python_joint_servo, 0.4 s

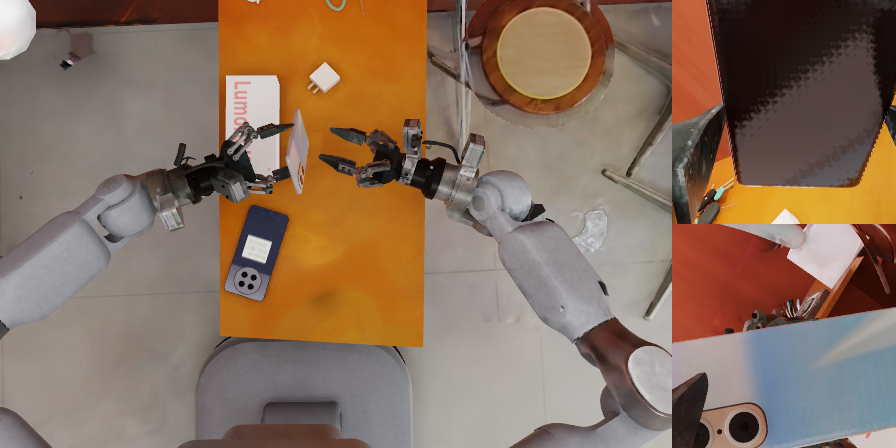R joints -9 29 -47 86 107 -12 -47, 530 -77 199, 32 95 2, 63 -20 -75, 88. L joints -4 -40 63 -92 -26 -30 5, 532 -24 170, 35 -93 -9, -74 -22 -63, 73. Camera 338 -90 1254, 6 0 -100, -1 -100 0
right.servo_j([-0.153, 0.506, -0.815, 1.504, 1.876, -0.217, -0.818])
right.gripper.move(0.088)
left.servo_j([-0.066, -0.700, 1.108, -1.610, -0.453, -0.527, 0.093])
left.gripper.move(0.073)

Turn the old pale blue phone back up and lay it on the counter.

right.servo_j([-0.140, 0.557, -0.776, 1.398, 1.647, -0.095, -0.990])
left.servo_j([-0.073, -0.759, 1.086, -1.466, -0.829, -0.604, 0.446])
left.gripper.move(0.033)
